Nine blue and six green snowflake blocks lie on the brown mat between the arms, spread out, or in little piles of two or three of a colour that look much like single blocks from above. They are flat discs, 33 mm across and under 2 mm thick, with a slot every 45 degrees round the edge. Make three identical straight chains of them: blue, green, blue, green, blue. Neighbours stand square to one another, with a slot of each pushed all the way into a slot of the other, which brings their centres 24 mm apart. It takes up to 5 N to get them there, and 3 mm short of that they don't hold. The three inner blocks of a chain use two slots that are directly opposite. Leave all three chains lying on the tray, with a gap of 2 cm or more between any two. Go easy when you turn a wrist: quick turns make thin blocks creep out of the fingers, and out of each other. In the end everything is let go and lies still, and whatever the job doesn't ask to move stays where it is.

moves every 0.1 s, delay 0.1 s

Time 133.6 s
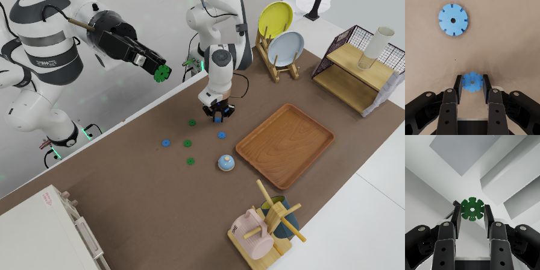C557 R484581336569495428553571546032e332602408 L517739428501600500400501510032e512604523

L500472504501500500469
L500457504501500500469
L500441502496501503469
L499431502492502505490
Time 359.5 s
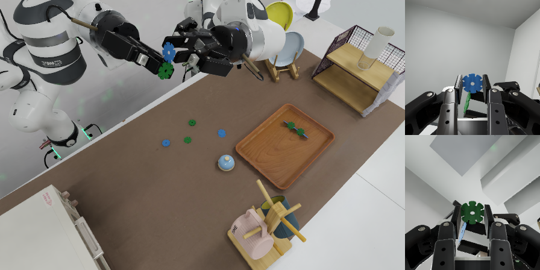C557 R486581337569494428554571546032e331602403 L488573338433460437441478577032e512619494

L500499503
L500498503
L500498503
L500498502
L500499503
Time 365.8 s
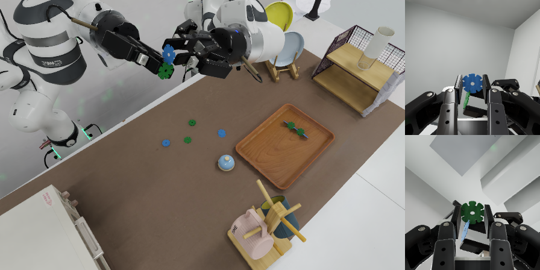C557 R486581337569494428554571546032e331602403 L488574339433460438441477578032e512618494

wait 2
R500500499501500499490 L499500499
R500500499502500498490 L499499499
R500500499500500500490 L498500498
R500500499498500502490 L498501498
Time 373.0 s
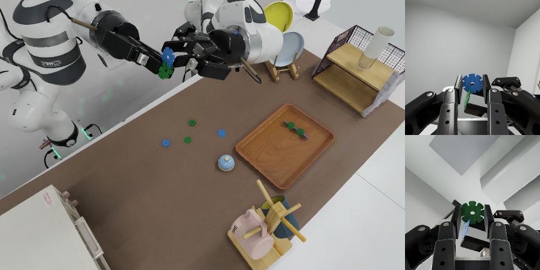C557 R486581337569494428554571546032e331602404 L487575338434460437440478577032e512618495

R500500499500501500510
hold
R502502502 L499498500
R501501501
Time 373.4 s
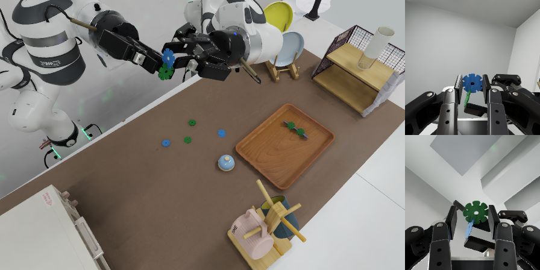C557 R485581336569494428554571546042e331602404 L487576338434460437440477577032e512618495

R503501500 L499498500
R504501499
R504501499
R503501499
R503502499
R502502499
R502502499
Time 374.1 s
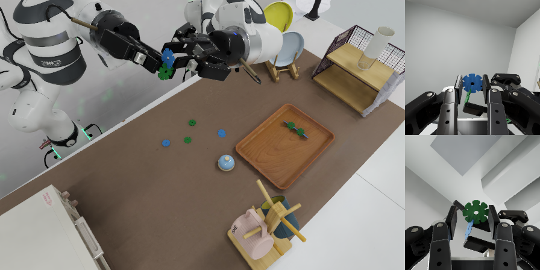C557 R486580336569494428554571546042e332602404 L487576338433460437440477577032e512618495

R502503499
R501503500 L501498500
R501503500 L501498500
R500503500 L501498500
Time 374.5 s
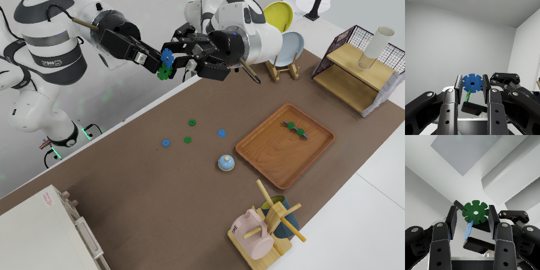C557 R486580336569494427554571545042e333602404 L487576338433460437440477577032e512618495

R500503500 L501498500
R500503500 L501498499
R500503500 L501498499
R500503501 L501498499
R500503501 L501498499
R500502502500499500460
R500502502500499500460
R500502501500499500460
R498500499500500500468
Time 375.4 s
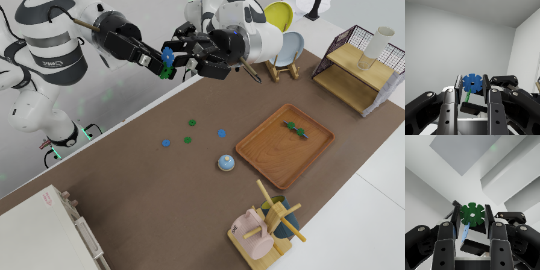C557 R487581336569494428554571546032e333602404 L487576339433460437440478577032e512618495

R498500500500500500468 L500500499500501500514
R498500500500500500468 L500500499500501500511
L500500499500501500511
hold
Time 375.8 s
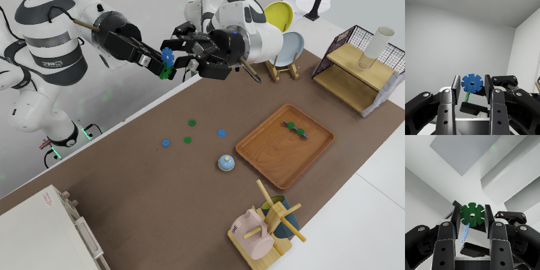C557 R487581336569494428554570546032e333602404 L487575339433460437441478577041e512618495

R499500502
R500500503
R500500503 L510507508502500500500
R500500503 L520514518504500499500
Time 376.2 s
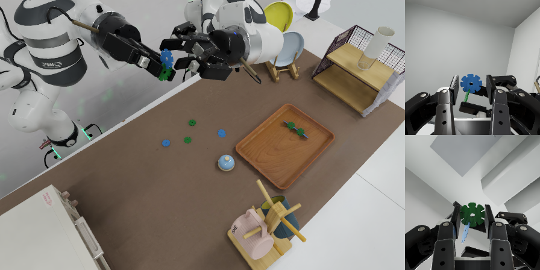C557 R486581335569494427554570546032e333602404 L487576338433460438441478578043e513618495

R500500503 L529520527505500498500
R500500503 L525518529505500498500
R500500503 L523522535509500496500
R500500502 L519526539513500495500
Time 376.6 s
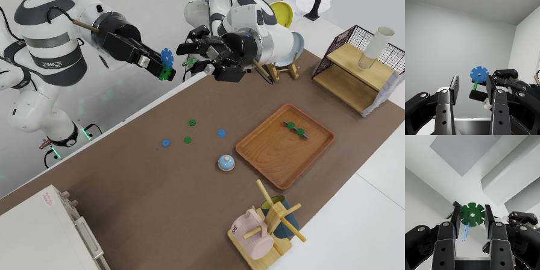C557 R486581336569494428554570546032e333602404 L495580341432463437440478577043e514616498

L519532543516500494500
L514525538513500496500
L511529539513500495500
L508535540514500495500
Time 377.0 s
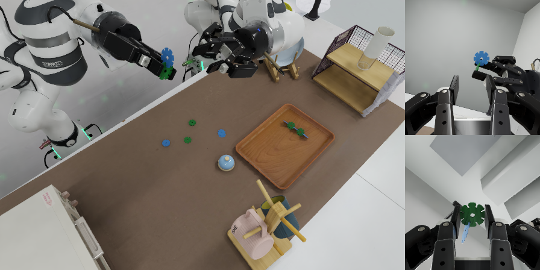C557 R487581336569494428554570546032e333602404 L501586348431475433438473574043e516611506

L508542541516500494500
L506533536512499496500
R499500500501500499490 L505534538512499495500
R499500500502500498490 L502537539514498495500
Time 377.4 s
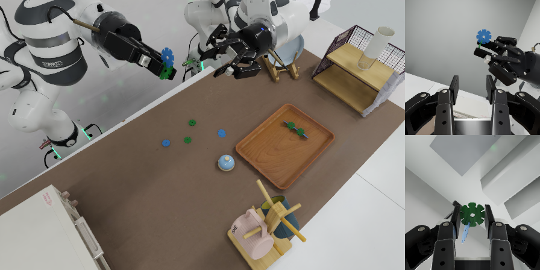C557 R487581336569494428554570546032e333602404 L504595354429488430436468570043e516607513

R499500500503500497490 L502543541516498494500
R499500500503500497490 L501533535512497495500
R499500500504500496490 L500535536512497495500
R498500499505500495490 L498538537513497495500
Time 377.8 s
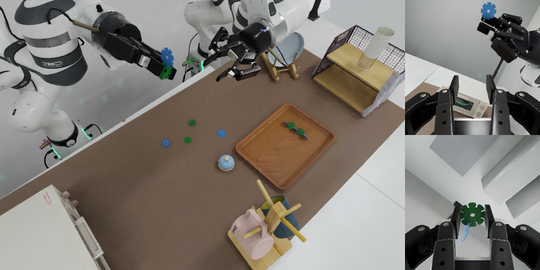C557 R487581336569494428556568548032e333602404 L506605361430501429434464565043e516605520

R498500499506500494490 L497545539516497494500
R498500499504500495490 L496535535512497495500
R498500499505500494490 L495535536512497495500
R498501499507500493490 L494538537513496494500
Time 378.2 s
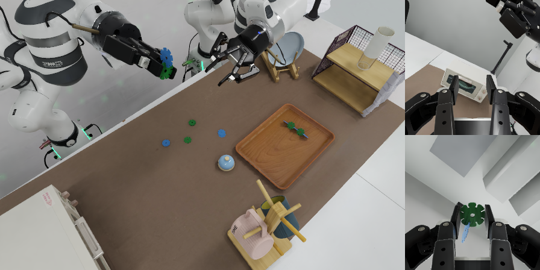C557 R487581336569494428559562552033e333602404 L507615367431514429430460559043e515603526

R498501498508499492490 L494544539515496493500
R498501498506500494490 L494534534512497495500
R498501498507500493490 L495534535512497494500
R498501498509500491490 L496538536513496494500
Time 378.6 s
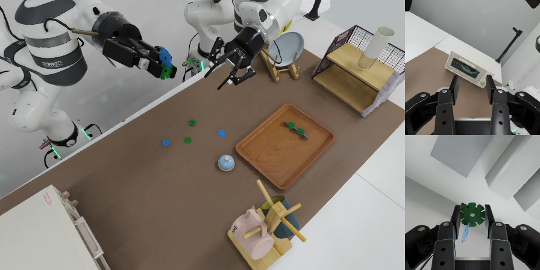C557 R487581336569494428563554556033e333602404 L507625373434527430426457552043e514602531

R498500498510499490490 L497544539515495492500
R498500497514499486490 L497547540515495492500
R498500497516499483490 L498548542515495492500
R498500498518499481490 L499547541515495492500
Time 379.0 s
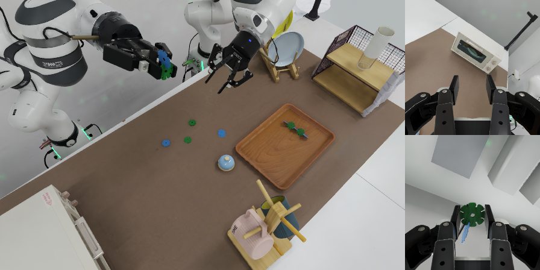C557 R487581336569495428567540562033e333602403 L508637379439542433422455543043e514601536

R497499498519499480490 L501547540516494491500
R497499498520499480490 L501547539516494491500
R497499497519500481490 L501545537515494491500
R496498497519500480490 L502546537515494491500
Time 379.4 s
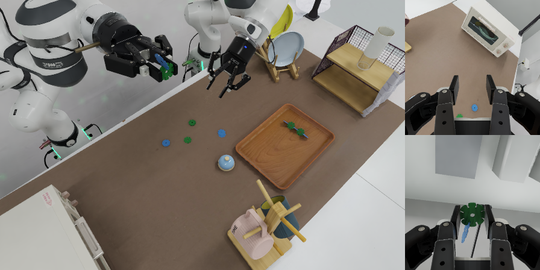C557 R487582336570495429571512569033e333602403 L509650386446557438416455532043e512601539

R496498497520500479490 L504547536515494491500
R496497497519500480490 L505545535514494491500
R495497497519500480490 L506545534514494490500
R495497497520500479490 L507546533514493490500
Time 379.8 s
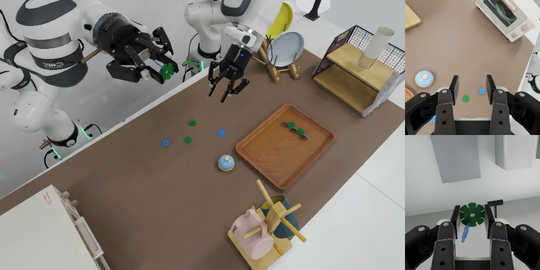C557 R487582336571496429569483570032e333602402 L511663392454571446412458520043e511601541

R495497497519500480490 L506543532514493490500
R496498497519500480490 L506544531514493490500
R496498497520500479490 L507546530514493489500
R496498497519501480490 L508544528513494490500
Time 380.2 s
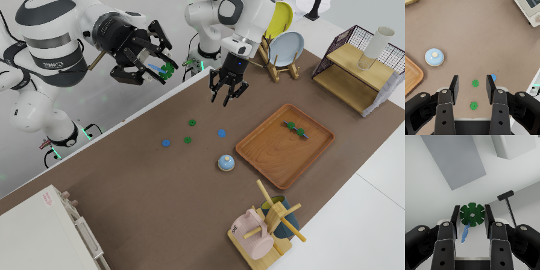C557 R487581336571496430562456565032e332602401 L514676398464582456407464508043e510601540

R495498497519501480490 L508546525513494490500
R495498497520500479490 L509549523514494489500
R495498497519500480490 L508547520513494490500
R495498497520500480490 L507549518514494489500
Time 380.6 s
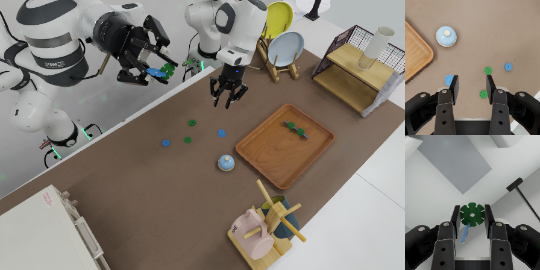C557 R487581336571496430549431554032e332602401 L517687404474591466404472498043e510601539

R495498497520500479490 L507551517514494489500
R495499497519500480490 L506548516513494490500
R495499497520501480490 L504549515513494490500
R495499497520500479490 L504550515514494489500
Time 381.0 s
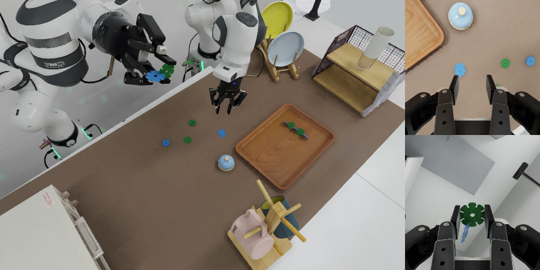C557 R487581336571495430532413538032e332603400 L520701408485597479402482488043e510601533

R495499497519500481490 L503547513513494489500
R495499497520500480490 L501548511513494489500
R495499497521500479490 L500548510514494489500
R495499497519501480490 L500544508513495490500
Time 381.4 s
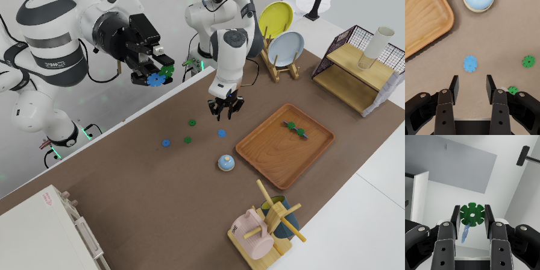C557 R487581336571495430513403520032e332603399 L521715411497600492402496479043e512603525

R495500498519500481490 L498541505510497494500
R495500498518500482490 L497536503506499497500
R495500498517500483490 L497531503503500498500
R494500497514501486490 L497524503
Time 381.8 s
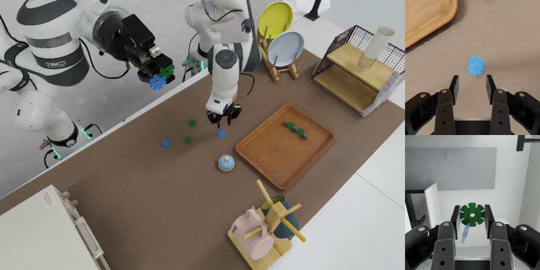C557 R487581336571495430493400501032e332603399 L522727412503600501403503475043e514606516

R495500497514501486490 L497519503
R495501497514501486490 L496516504
R495501498514501487490 L496514504
R495501498513501488490 L496513505
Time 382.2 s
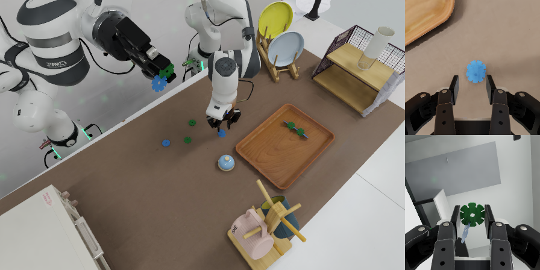C557 R487581336571494430479403486032e331603398 L522732411503600502403504475043e515607512

R495500498511501489490 L496513506
R494501497517500484490 L496512506
R494501497523500478490 L496512507
R494501497523500478490 L496510507
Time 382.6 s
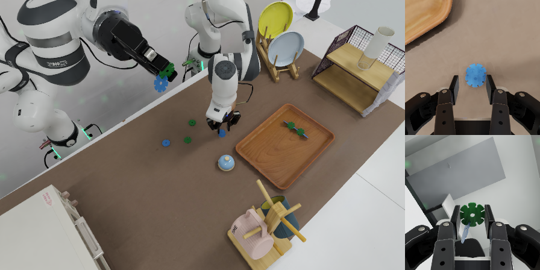C557 R487581336571494430466410473032e331603398 L522735411504600502403504475043e516608511

R495501498520500480490 L496508507
R495502498513500487490 L497505507
R495502498508501493490 L497504508
R495501497504501497490 L497503508
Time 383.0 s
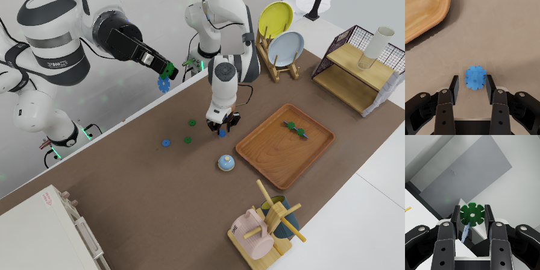C557 R487581336571494430451424457032e331603397 L522736410503600502403504475043e516609510

R495500498 L497503508
R495500498 L496502507
R495501498 L496501506
R495501498 L498498505
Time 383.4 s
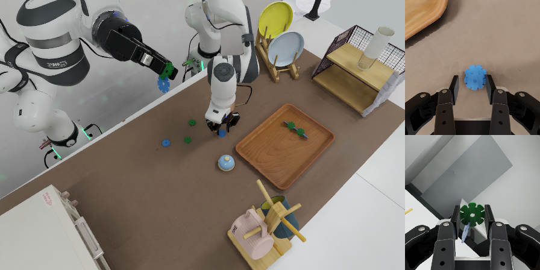C557 R487581336571493430450426456032e331603397 L521738411504600502403505476043e516609510

R496502499 L500496503
R498501499 L501495502
L501495502
L501497502
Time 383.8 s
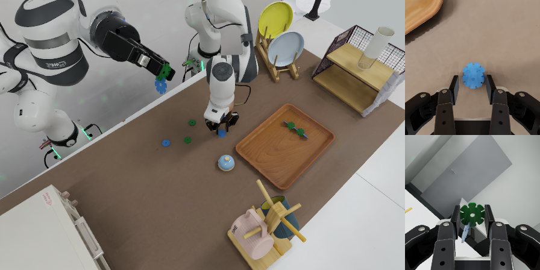C557 R486581335570494429449426456032e330604396 L521738412505600502403505476043e516608510

L501499502
hold
hold
hold
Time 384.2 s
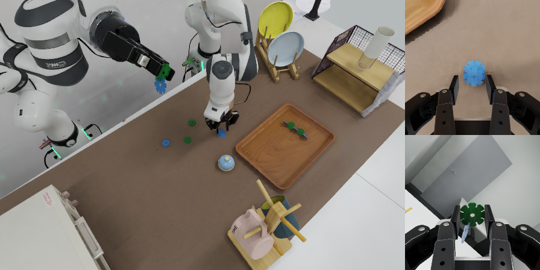C557 R486581335570494429449426456032e330604396 L521737413505600501403505476043e515608511

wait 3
L499502499
L499503499
L499504499
L500506499
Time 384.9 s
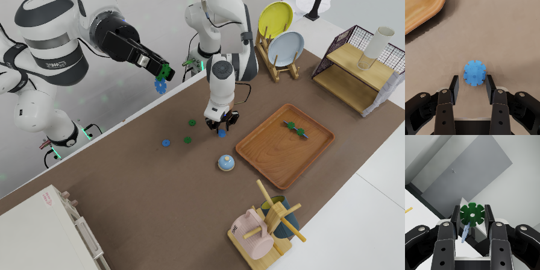C557 R486581335570494429449427455032e330604396 L521737413505600502403505476043e515608511

L500507498
L500507498
L500508497
L500508496
L500508496
L500508496
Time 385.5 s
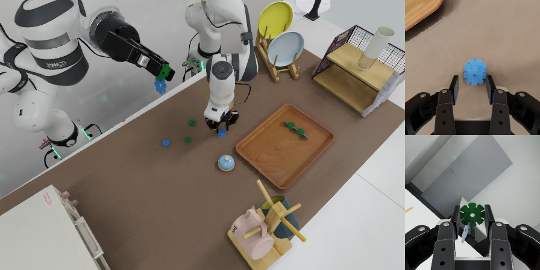C557 R486581335570494429449426455032e330604396 L521738413505600502403505476043e515608511

L499508495
L499508495
L499508495
L500507495
L500507494
L500507494
L500507494
L500506495
L500504496
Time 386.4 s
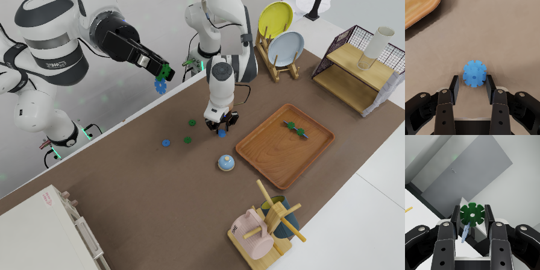C557 R486581335570494429449426455032e330604396 L521739413505600502403505476043e516608511

L500502497
L500502497
L500502497
L500502498
L500502499
hold
